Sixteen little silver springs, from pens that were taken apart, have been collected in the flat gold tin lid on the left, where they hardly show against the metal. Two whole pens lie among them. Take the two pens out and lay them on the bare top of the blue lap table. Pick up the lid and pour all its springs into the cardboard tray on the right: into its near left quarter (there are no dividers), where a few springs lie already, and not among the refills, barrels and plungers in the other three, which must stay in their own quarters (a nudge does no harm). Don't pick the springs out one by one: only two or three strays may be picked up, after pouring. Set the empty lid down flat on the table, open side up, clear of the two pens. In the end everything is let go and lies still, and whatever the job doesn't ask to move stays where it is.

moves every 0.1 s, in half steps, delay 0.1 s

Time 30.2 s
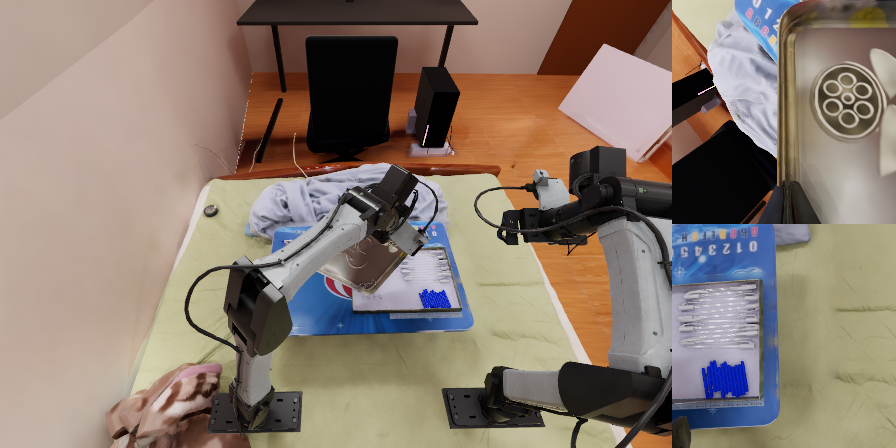C549 R603622347501588548600500498098 L539638370532574559437563455002

L519414472576486508499
L514422475573484505499
L512424476569484502498
L509428478566480501499
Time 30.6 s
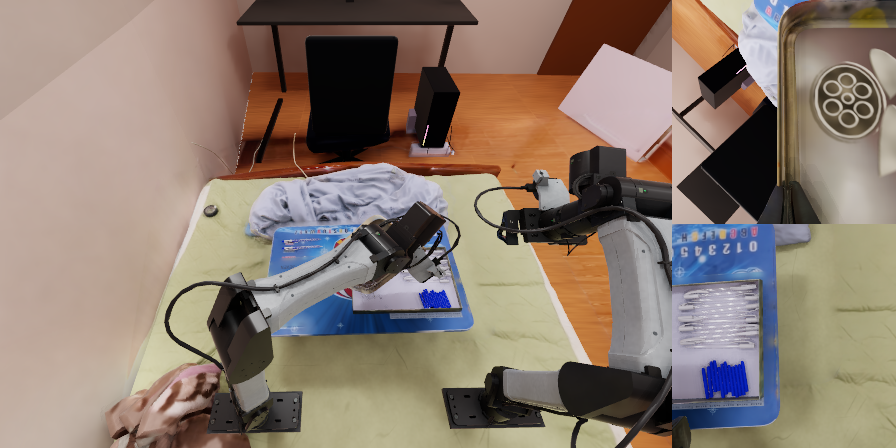C549 R603622347501588548600500498098 L545637358529561574429565475002

L507430477562478500498
L504434476560474498498
L500438475558470497499
L500446475559468495499
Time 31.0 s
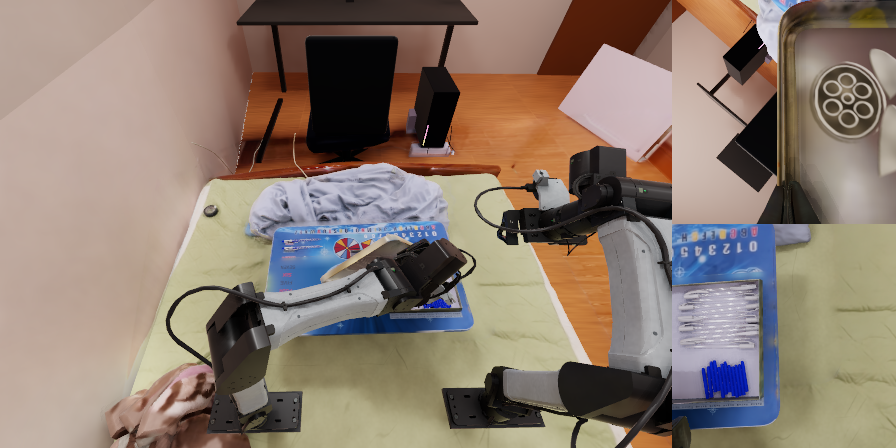C549 R603622347501588548600500498098 L550638349526548584424564488002

L504450476557468495499
L505468481550468495498
L508486483546468498499
L504500493534472502499
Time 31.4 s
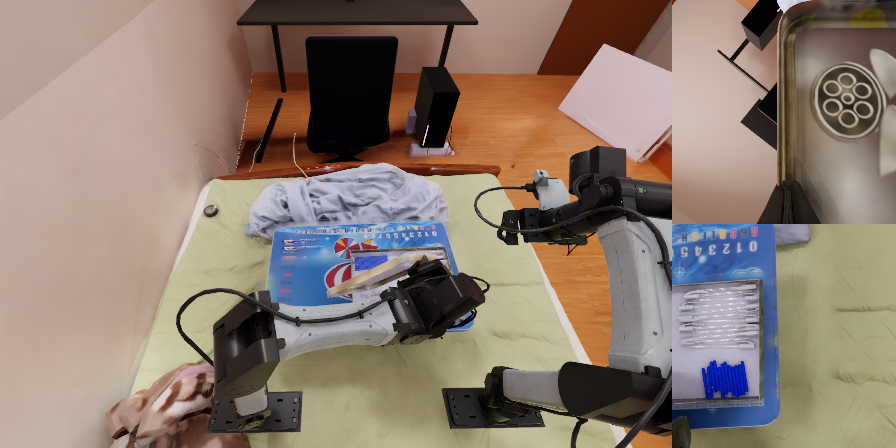C549 R603622347501588548600500498098 L553637342522531592423564497002

L499502498526476502499
L490488506521478499499
L485476511518480494498
L485474511516482493499
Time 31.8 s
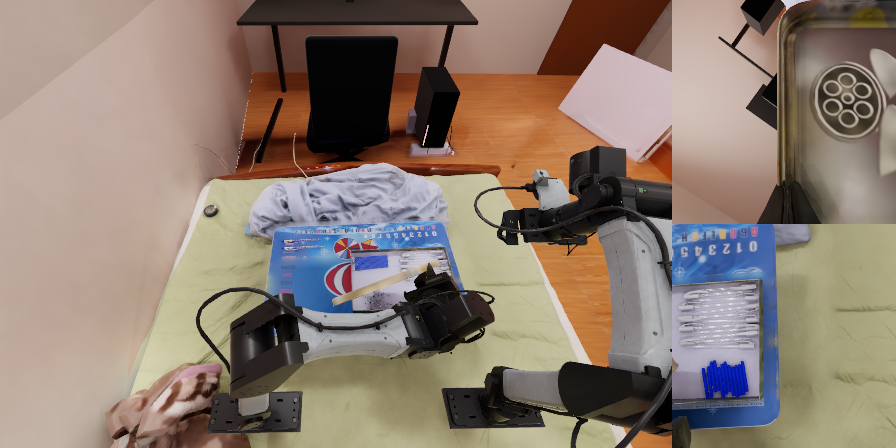C549 R603622347501588548600500498098 L556641340518526595420561498002

L486476509516482493499
L486476509515482495499
L486476509515482495498
L488480507514484495499
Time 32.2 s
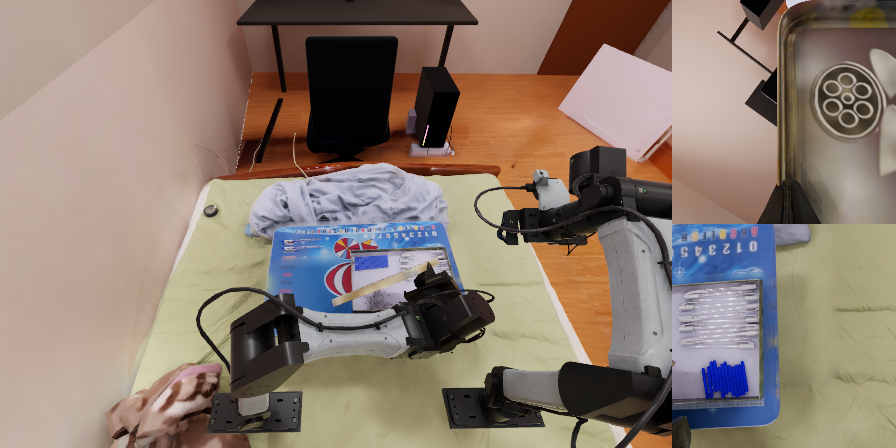C549 R603622347501588548600500498098 L555640340517525595421561498002

L490482506512488494499
L491484504509490496498
L493488503505494497498
L493496503
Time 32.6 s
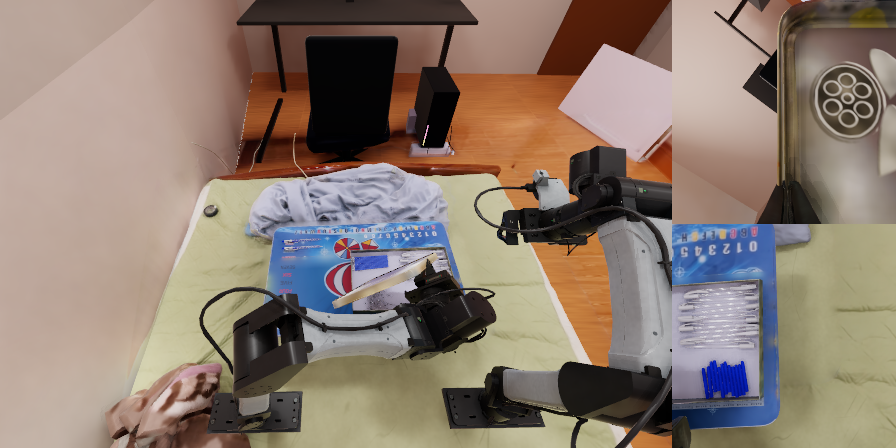C549 R603622347501588548600500498098 L554638341512520597422563497002

hold
hold
hold
L491490522489498495499
L481478545478496489499
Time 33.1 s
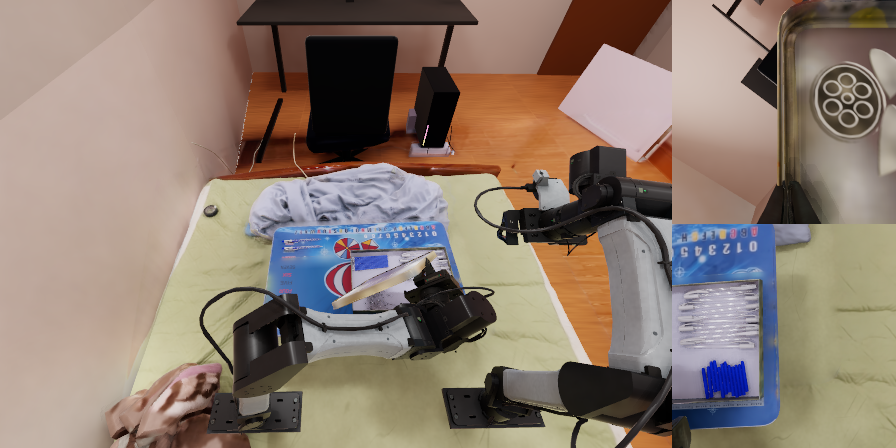C549 R603622347501588548600500498098 L554638341511519598422563497002

L465462578460492478499
L452450602448490469499
L433462612437490463499
L423486609427492462499
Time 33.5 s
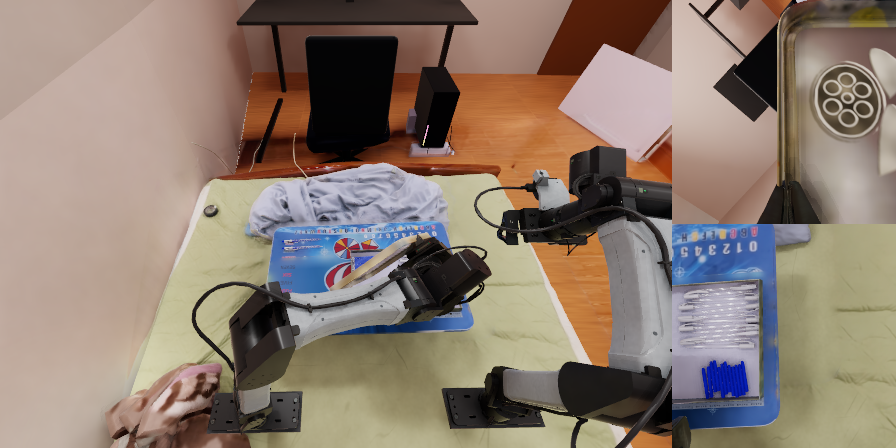C549 R603622347501588548600500498098 L548629355507531595432571482002

L412516605417494458499
L409536600412496455498
L398560583408498448499
L392572567405498441499
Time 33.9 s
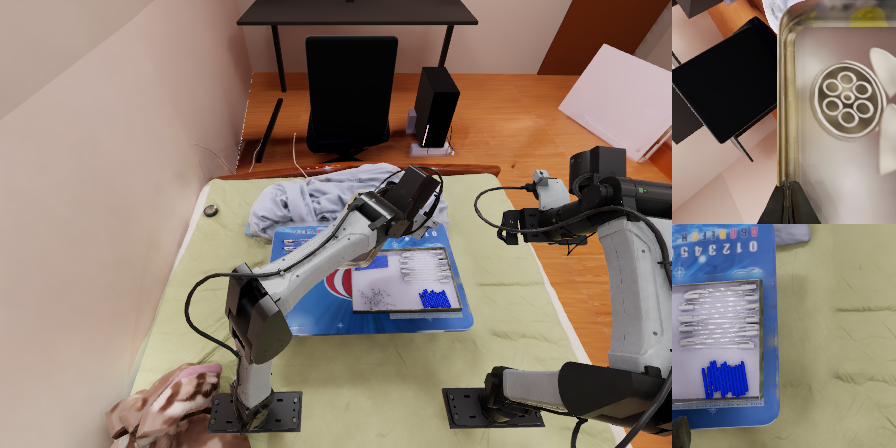C549 R603622347501588548600500498098 L531623379508557582453574453002

L392590540405500433499
L398598523406500427498
L409614493413500424499
L421616477420500420499
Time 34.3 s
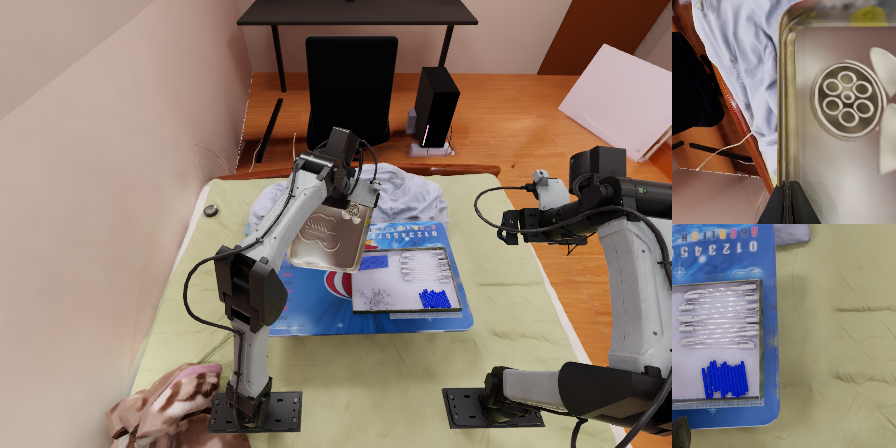C549 R603622347501588548600500498098 L505636394520581556479559422002

L433616453428500420499
L441610445435500419498
L454604442443502421499
L460598443449502420499
